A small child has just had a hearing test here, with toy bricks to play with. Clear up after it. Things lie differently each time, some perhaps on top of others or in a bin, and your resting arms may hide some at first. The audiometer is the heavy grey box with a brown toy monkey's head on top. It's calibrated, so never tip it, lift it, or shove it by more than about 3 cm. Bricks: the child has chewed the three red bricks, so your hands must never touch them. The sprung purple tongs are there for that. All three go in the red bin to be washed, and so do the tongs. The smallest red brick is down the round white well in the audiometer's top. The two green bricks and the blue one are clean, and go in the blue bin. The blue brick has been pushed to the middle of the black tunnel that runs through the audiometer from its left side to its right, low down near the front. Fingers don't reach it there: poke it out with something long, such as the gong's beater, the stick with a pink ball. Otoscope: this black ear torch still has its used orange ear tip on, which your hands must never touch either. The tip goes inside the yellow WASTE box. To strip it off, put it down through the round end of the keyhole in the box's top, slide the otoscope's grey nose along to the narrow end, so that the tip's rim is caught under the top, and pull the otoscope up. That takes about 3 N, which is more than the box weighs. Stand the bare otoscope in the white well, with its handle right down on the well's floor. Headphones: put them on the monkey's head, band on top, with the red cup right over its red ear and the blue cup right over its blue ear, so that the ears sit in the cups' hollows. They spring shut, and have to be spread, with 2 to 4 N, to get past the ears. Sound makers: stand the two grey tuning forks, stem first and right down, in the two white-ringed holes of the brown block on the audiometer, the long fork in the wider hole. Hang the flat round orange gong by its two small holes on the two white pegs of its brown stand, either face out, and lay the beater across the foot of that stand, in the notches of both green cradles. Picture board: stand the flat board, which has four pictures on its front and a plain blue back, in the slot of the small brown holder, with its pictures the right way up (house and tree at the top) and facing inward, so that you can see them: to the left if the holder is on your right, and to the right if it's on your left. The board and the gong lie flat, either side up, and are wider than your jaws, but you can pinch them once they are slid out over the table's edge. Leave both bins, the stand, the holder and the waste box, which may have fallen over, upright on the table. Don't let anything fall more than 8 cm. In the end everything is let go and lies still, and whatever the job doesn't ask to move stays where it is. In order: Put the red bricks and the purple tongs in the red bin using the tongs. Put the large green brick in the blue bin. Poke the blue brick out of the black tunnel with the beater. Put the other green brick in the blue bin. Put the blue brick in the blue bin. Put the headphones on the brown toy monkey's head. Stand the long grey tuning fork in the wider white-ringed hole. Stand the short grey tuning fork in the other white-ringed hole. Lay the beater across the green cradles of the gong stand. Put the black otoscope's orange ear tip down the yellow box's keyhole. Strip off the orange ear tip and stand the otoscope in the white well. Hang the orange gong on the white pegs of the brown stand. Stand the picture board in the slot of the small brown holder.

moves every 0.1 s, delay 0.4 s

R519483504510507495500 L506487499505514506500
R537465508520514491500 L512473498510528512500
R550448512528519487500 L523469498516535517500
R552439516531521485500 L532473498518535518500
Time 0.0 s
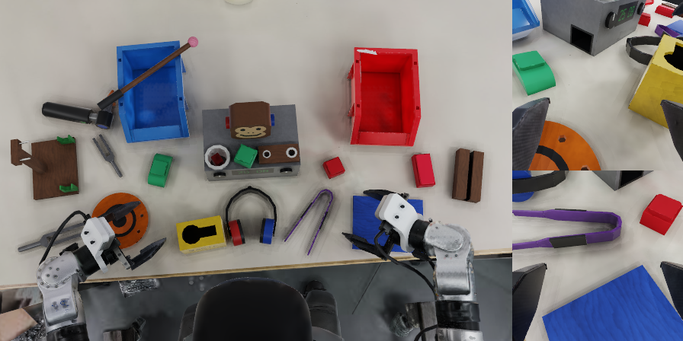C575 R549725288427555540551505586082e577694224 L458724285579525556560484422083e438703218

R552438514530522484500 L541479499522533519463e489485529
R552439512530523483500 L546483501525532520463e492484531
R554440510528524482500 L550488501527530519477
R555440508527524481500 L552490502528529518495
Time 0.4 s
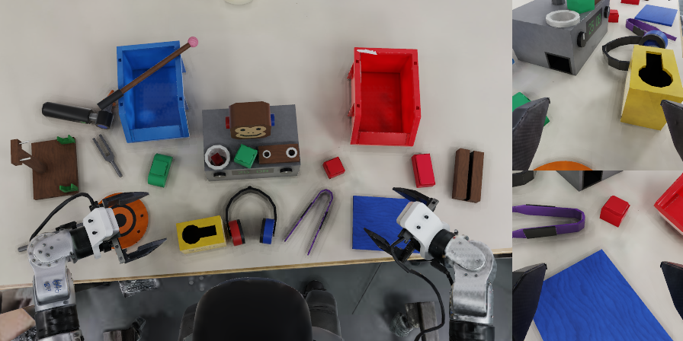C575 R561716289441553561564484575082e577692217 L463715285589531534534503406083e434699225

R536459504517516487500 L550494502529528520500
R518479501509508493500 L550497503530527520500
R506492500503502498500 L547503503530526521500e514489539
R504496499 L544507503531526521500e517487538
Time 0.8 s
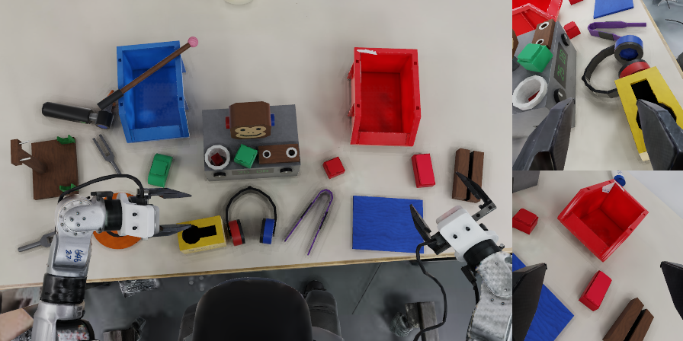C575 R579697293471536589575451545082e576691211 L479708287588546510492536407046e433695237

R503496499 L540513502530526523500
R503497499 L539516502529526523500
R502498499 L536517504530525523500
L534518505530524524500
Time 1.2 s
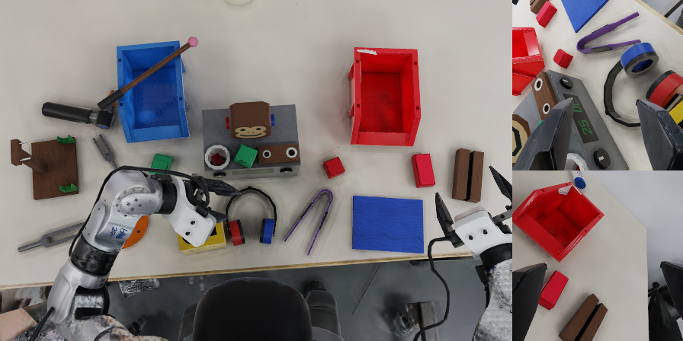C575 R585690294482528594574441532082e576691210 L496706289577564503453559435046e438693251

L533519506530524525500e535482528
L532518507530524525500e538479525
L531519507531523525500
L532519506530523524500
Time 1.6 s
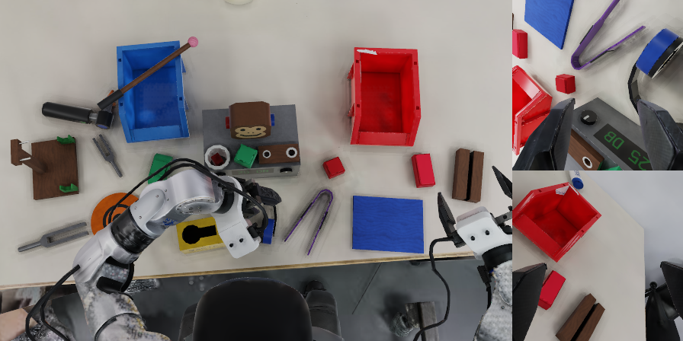C575 R586689294483527595574440531082e576691210 L511711289559580506422559478046e448690263

L531517508532522524500
L530516509532522524500
L517509509522514516500
L506503509511505507500
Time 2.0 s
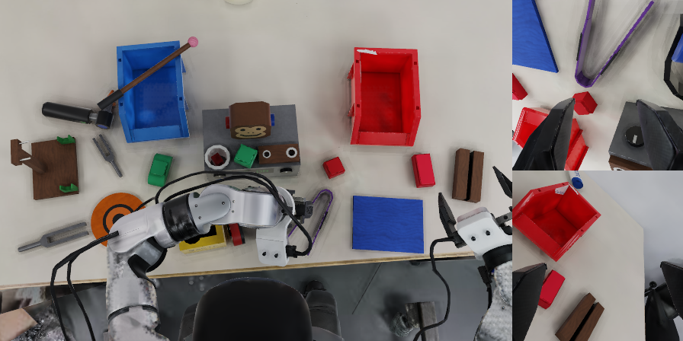C575 R586689294483527595574440530082e576691210 L524716290539590521409534523046e462684271

L500498507504500501500
L502496505
L502495504
L502495504
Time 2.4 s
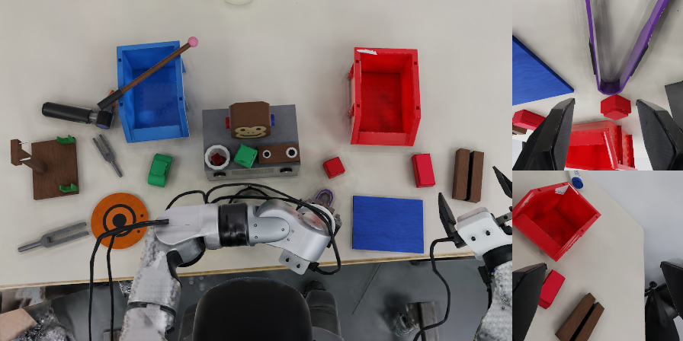C575 R586689294483527595574440530082e576691210 L533722290525588540413502550046e477681273

L502495503
L502497502
L502497501
L501498501
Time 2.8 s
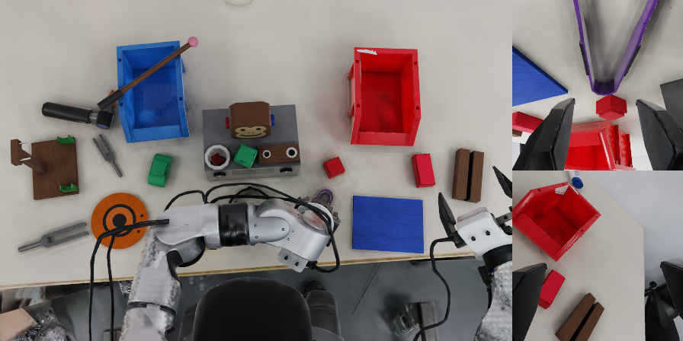C575 R586689294483527595574440531082e576691210 L533722291524588541413500550046e477681273

hold
hold
hold
L503511503
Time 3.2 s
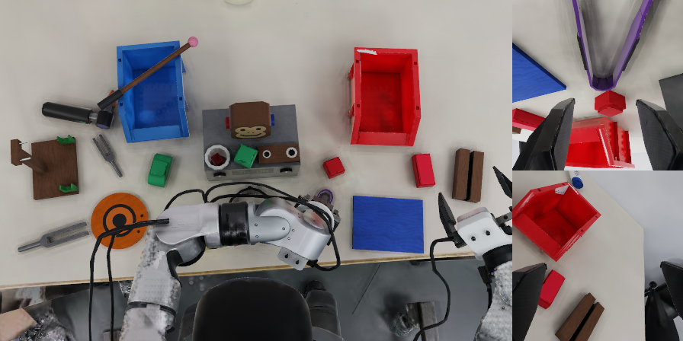C575 R586689294483527595574440531082e576691210 L533721292524587542413500550046e477680273

L505521507501499499500
L504526509
L501525508
L500522507
L500522505
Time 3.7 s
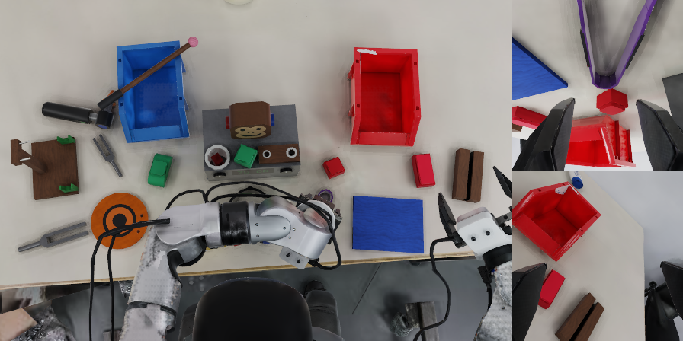C575 R586689294483527595574440531082e576691210 L534722293525587542413501550046e477681273

L500515503
L498509502
L498504500500500501476
L498503499499500501476
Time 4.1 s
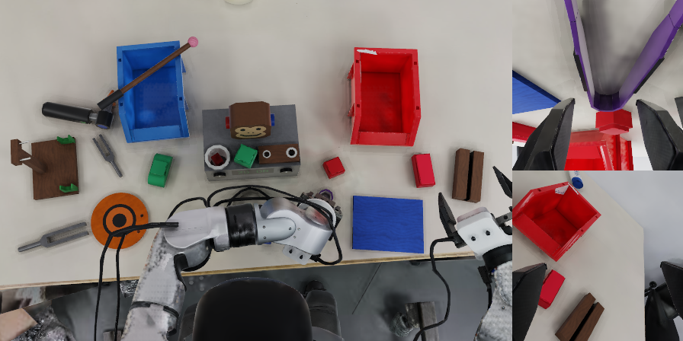C575 R586689294483527595574440531082e576691210 L535730295526586543413501549046e479683272

L498503499500500501487
L498503499500500501495
L498503499
L499503498
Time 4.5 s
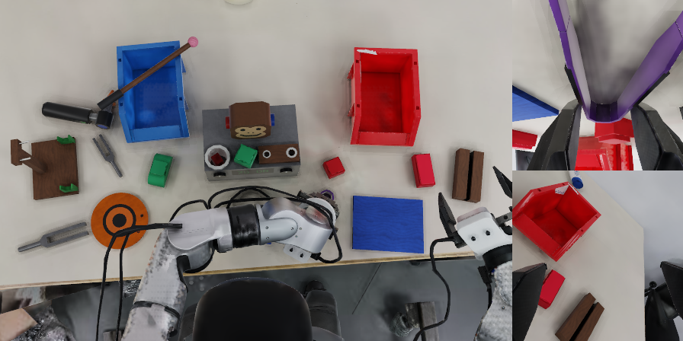C575 R586689294483527595574440531082e576691210 L536732296525586544413501549030e480684271

L499490498499501501506
L498478498
L501467497
L503463498
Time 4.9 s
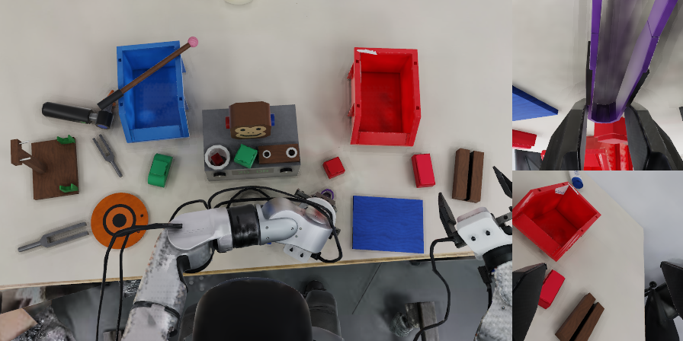C575 R586689294483527595574440531082e576691210 L536732296525586544413501548025e480684271

L502475498
L501488498
L501496498
L501496500
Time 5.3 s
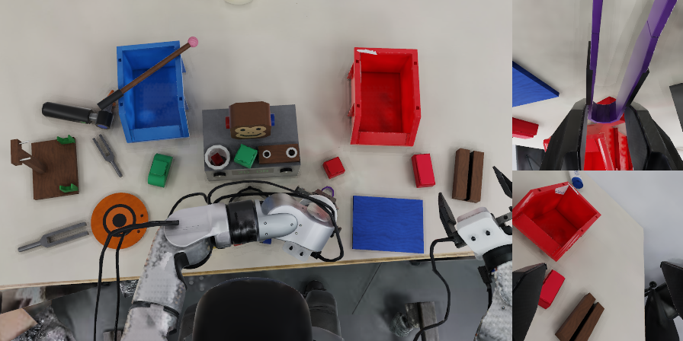C575 R586689294483527595574440531082e576691210 L535725296524587544413499549025e479681272

L501497500
L501497500
L501497500
L501498500
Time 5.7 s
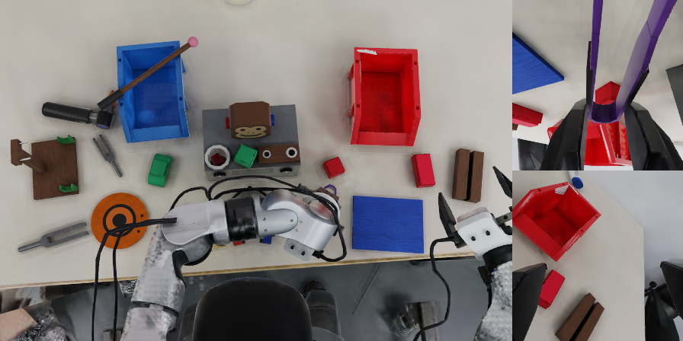C575 R586689294483527595574440531082e576691210 L535721296524587543413500549025e479679273

hold
hold
hold
L504498494503514495500
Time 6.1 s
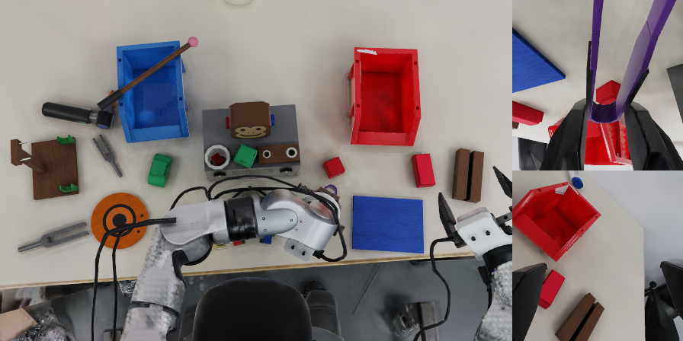C575 R586689294483527595574440531082e576691210 L535720296525587543413500549025e479678273

L508496488505529491500
L511495483507539489500
L512497478507543490500
L511497477507543490500
L509496478507543491500
L506497479506543493500
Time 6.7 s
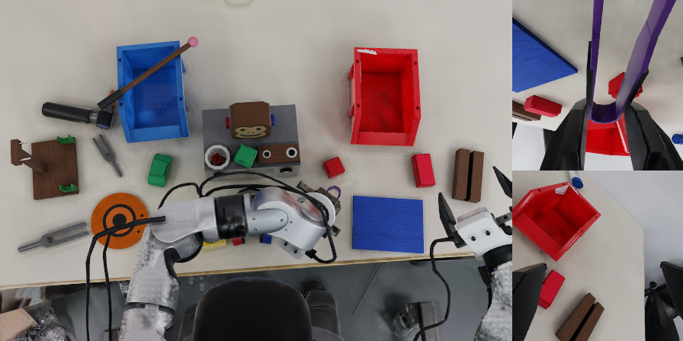C575 R586689294483527595574440531082e576691210 L537719294540583540424505565025e475677274

L504498480505544495500
L501502482505544497500
L498505485505543498500
L494509489506542501500
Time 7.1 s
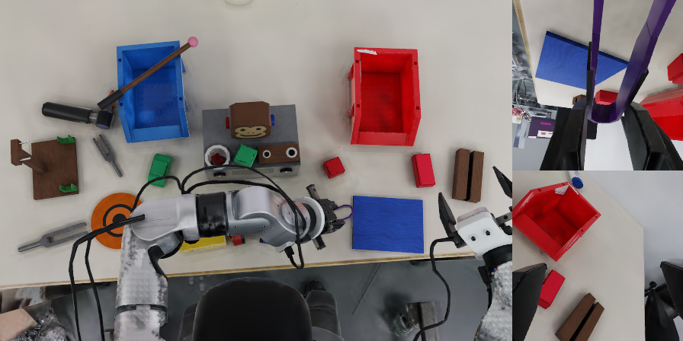C575 R586689294483527595574440531082e576691210 L541717286565574517467508594025e469675275

L492511490506543503500
L487514495507542507500
L483517500509540510500
L481517508513538511500
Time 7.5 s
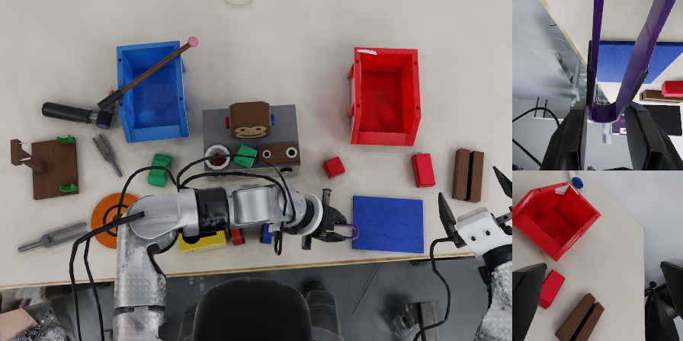C575 R586689294483527595574440531082e576691210 L543716279569570483521504598025e470670275

L480516513515538511500
L484510516512523507500
L489504516508509504500
L492503511503501502500
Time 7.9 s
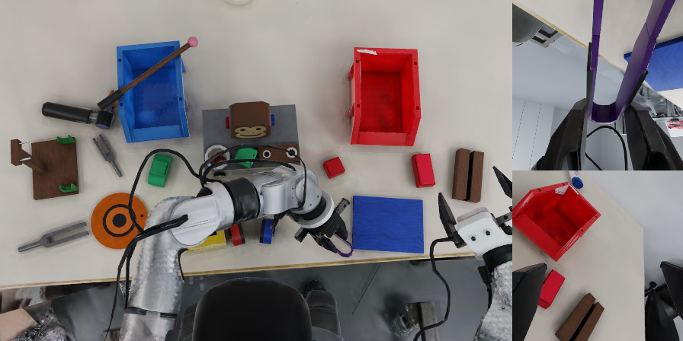C575 R586689294483527595574440531082e576691210 L541720273547576456568502574025e482664274

L495502509503499502500
L496502507
L496503506
L497502506
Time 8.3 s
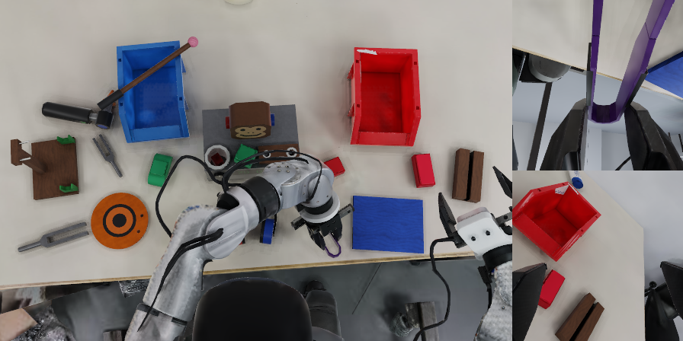C575 R586689294483527595574440531082e576691210 L537722274529583453585500552025e489666272

L498501505
L499501503
L500500500
hold
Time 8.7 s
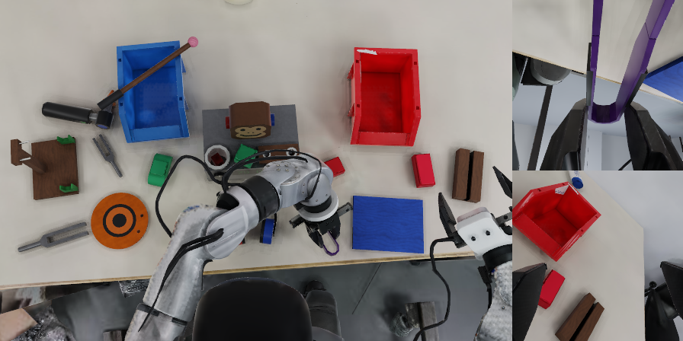C575 R586689294483527595574440531082e576691210 L536723275528584454585501553025e489666272

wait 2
L505496498492489497500
L509492496484477495500
L514487496478468492500
L516485497478466491500
L517484507481464491500e485492505
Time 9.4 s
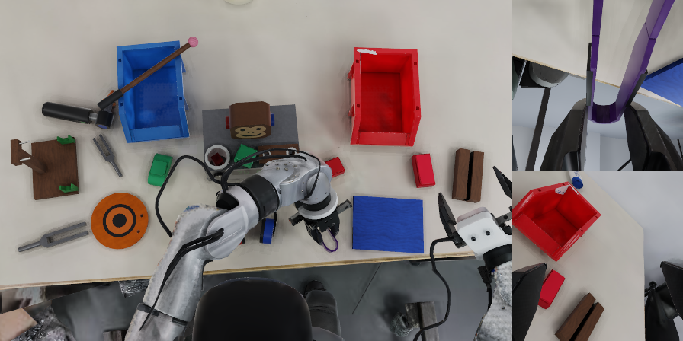C575 R586689294483527595574440531082e576691210 L536723276528585455584501554025e489666272

L518484511483464492500e486492503
L516490519488462495500
L514495524492461498500
L513499522496461502500
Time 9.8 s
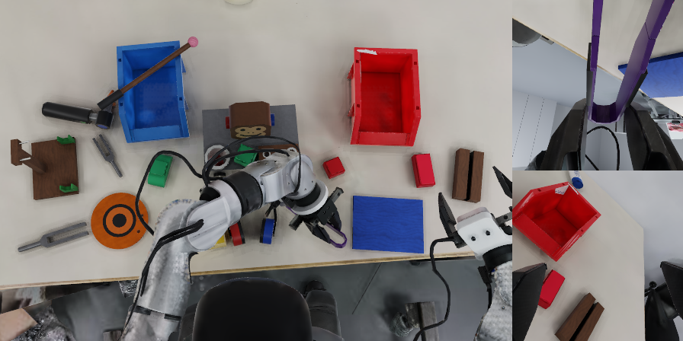C575 R586689294483527595574440531082e576691210 L539719278552572454559509580025e483665274

L511502522498461505500
L507505519500461508500
L503507515500462510500
L499508510500463512500
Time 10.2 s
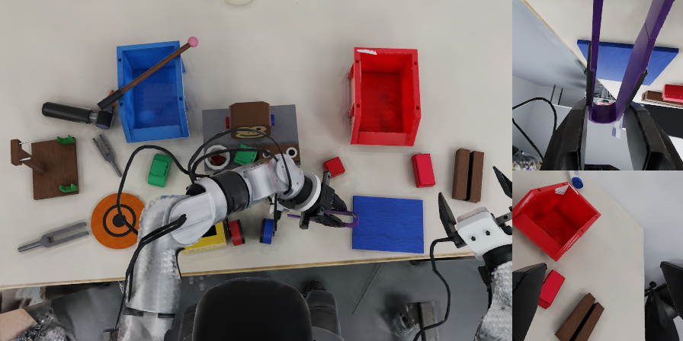C575 R586689294483527595574440531082e576691210 L544718286572565477516516597025e479663275

L496508506499463513500
L493508503498464516500
L491506501497465518500
L494502500498477511500
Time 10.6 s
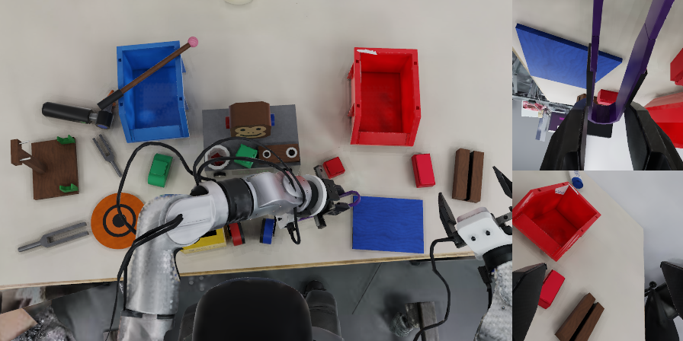C575 R586689294483527595574440531082e576691210 L544720295567573513468512594025e479661275

L497498501499488504500e503504499
L500497500499497500500
L503498498
L502498500
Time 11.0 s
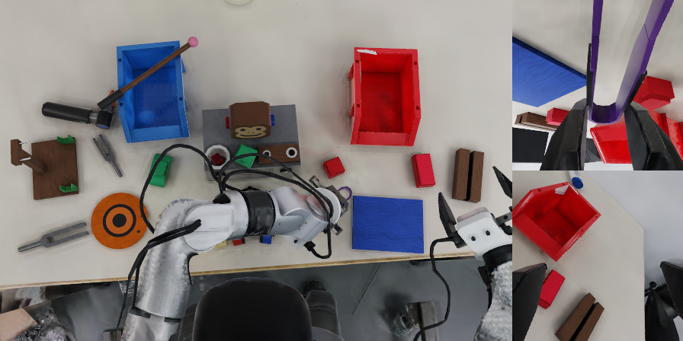C575 R586689294483527595574440531082e576691210 L541724296540584536432501573025e485661273

L503498499
L503499499
L501499499
hold
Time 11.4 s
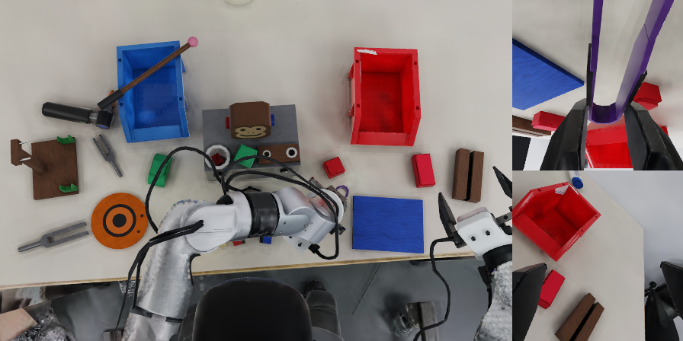C575 R586689294483527595574440531082e576691210 L540724296535585538427500568025e486661273

hold
hold
hold
hold
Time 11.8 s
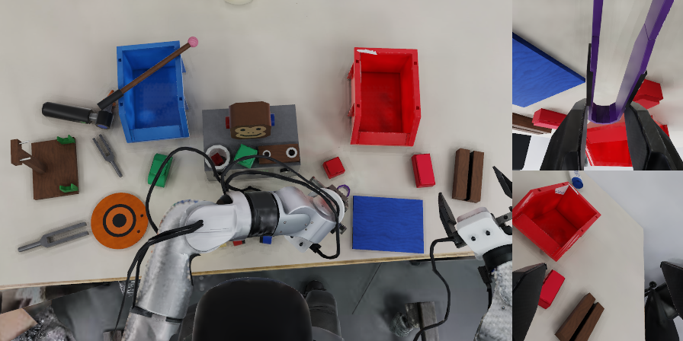C575 R586689294483527595574440531082e576691210 L541723296536585538427501568025e486662273

L500511501
L500522503500499499500
L500524505
L499520506
L500510505
L500504504
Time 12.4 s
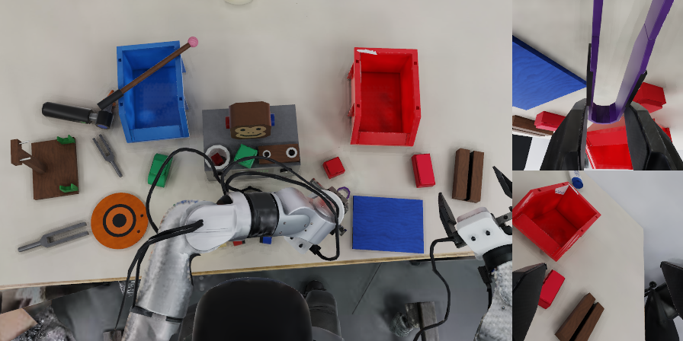C575 R586689294483527595574440531082e576691210 L541726295537586536427502569025e486663273

L499501503502500501518
L499501501501500501518
L499501501501500501509
hold
